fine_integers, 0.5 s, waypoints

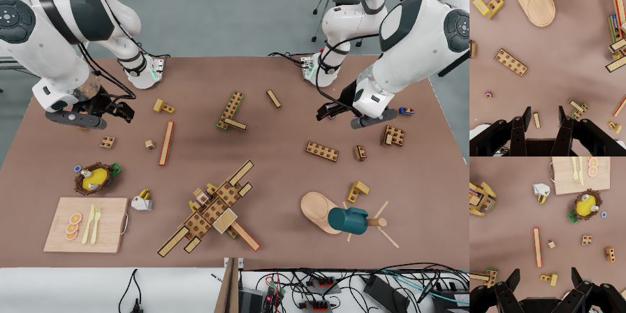R 494 -376 395, -9 -14 -99, -11 -98 15, 90. L 472 330 367, -13 -21 -97, 32 -93 15, 51. Camera 827 28 939, -34 -2 -94, 0 100 -2
49391,-37573,39462,29880,-1688,-1209,8960,47178,33005,36664,29111,4620,-2477,5145

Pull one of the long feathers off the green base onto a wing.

42411,-21670,29010,28522,-3273,1744,8960,39530,19359,23852,25736,9631,-4981,5149
